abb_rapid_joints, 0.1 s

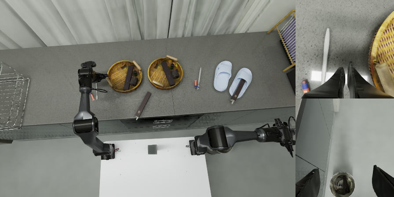R joints -90 82 -73 6 45 -5, 22 -678 174, 7 -67 -74, -99 -10 0, 60. L joints 2 103 -95 2 64 -10, 433 316 114, 39 6 -92, 13 -99 -1, 2. Camera -43 -8 1017, 33 2 -94, -5 -100 -3
T_ROB_R: MoveAbsJ [-90.5,82.5,-72.7,5.9,44.9,-4.5], vmax, fine, tool0;
T_ROB_R: g_MoveTo 59.6;
T_ROB_L: MoveAbsJ [1.8,102.8,-95.2,2.2,64.3,-10.3], vmax, fine, tool0;
T_ROB_L: g_MoveTo 1.8;

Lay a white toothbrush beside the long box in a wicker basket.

T_ROB_R: g_MoveTo 59.7;
T_ROB_L: MoveAbsJ [2.9,102.2,-93.0,1.6,61.5,-8.9], vmax, fine, tool0;
T_ROB_L: g_MoveTo 32.2;
